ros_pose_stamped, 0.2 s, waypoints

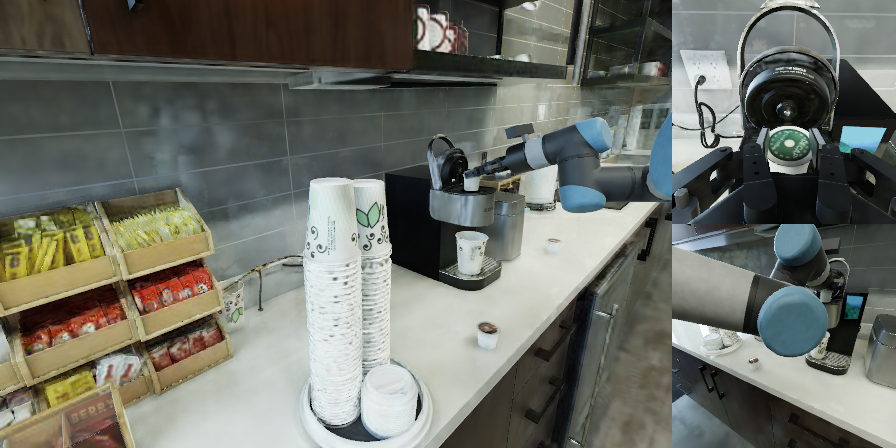R 737 -323 343, 93 8 -36, 9 -100 0, 36. Camera 164 510 516, 81 -51 -31, -55 -83 -6
pose: {position: {x: 0.7372, y: -0.3226, z: 0.3426}, orientation: {x: -0.824, y: -0.037, z: -0.565, w: 0.023}}
gripper: {position: 0.0360}

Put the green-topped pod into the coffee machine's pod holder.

pose: {position: {x: 0.7378, y: -0.3222, z: 0.3306}, orientation: {x: -0.824, y: -0.038, z: -0.564, w: 0.028}}
gripper: {position: 0.0259}
